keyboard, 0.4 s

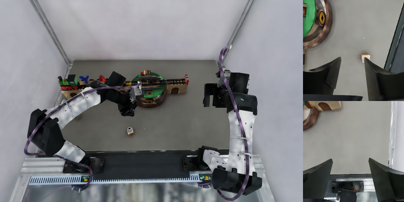R 305 641 419, -1 73 68, 100 0 2, 84. L -90 747 428, 64 77 8, 22 -8 -97, 51. Camera 902, 1 84 54, 100 -2 0

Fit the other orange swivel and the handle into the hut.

L> a25 f54 s55 q2 j5
